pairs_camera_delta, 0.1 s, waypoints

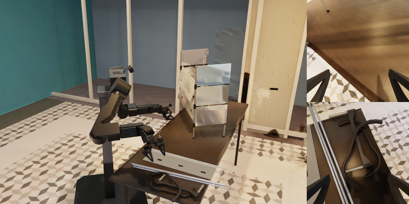R 29 336 1651, 42 89 -14, -72 24 -65, 99. L 174 129 2524, 81 42 40, 17 50 -85, 99. Base. Camera 1046, 0 -94 -34

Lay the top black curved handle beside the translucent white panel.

R: position x=+10 y=+14 z=+1 rotation rx=+0.5 ry=+1.4 rz=+0.8 grip=-21 | L: position x=+0 y=+0 z=+0 rotation rx=+0.0 ry=+0.1 rz=+0.0 | base forward=-1 left=+0 turn_left=+0.0
